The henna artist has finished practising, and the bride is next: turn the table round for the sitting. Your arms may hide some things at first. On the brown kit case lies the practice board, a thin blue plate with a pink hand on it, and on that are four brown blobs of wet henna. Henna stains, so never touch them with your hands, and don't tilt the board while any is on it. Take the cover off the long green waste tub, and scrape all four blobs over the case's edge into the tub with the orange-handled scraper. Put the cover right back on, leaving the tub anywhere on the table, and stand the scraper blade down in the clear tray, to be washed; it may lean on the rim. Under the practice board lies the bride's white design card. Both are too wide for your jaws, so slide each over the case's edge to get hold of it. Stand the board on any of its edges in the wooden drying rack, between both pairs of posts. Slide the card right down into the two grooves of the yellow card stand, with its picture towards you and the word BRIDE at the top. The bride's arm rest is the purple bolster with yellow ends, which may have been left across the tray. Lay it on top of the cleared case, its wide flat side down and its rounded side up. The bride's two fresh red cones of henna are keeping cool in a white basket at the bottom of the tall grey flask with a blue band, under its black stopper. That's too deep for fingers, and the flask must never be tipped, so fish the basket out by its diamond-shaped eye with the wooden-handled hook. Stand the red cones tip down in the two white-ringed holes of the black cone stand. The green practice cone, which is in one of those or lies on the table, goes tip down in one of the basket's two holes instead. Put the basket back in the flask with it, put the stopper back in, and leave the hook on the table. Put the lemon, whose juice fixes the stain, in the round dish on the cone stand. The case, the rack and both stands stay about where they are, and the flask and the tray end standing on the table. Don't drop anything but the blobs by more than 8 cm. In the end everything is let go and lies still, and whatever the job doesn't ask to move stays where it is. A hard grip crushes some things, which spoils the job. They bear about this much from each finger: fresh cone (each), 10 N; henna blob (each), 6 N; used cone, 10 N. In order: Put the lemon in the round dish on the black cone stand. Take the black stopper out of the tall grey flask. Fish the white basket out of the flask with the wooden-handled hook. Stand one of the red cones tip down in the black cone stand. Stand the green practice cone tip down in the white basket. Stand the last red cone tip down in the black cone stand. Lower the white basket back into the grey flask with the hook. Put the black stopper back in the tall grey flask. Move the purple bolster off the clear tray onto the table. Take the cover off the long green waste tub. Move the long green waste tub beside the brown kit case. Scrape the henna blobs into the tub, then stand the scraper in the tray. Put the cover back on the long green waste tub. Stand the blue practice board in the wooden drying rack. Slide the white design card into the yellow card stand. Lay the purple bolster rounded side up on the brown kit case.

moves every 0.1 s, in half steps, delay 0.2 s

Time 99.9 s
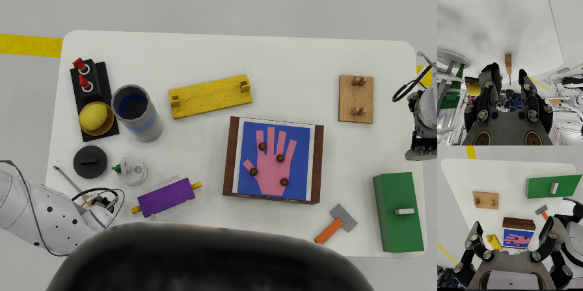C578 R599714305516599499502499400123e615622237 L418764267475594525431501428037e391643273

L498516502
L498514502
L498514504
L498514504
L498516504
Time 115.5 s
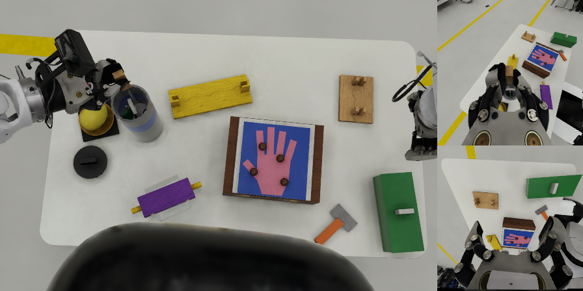C578 R599714305516599499502499400123e615622237 L452687325581541542546500411014e386593261

L499542494
L500532498
L500528498e493526509
L502524496e494522505
L500520498
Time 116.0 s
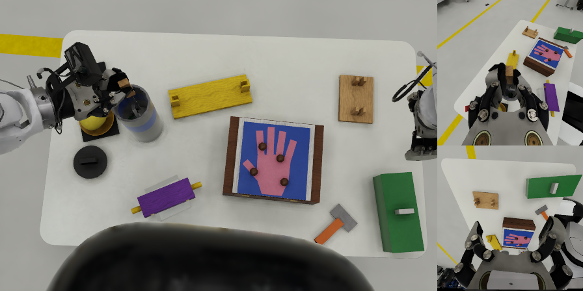C578 R599714305516599499502499400123e615622237 L452698324581541542546499411014e387601267

L500520496
L510514501
L521508506
L525504509
L525504509
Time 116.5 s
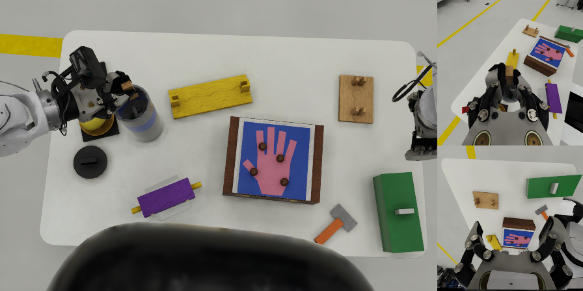C578 R599714305516599499502499400123e615622237 L454701326581541542547499411014e387604268

L514502503
L506498497
L500486496
L500474496
L500470496
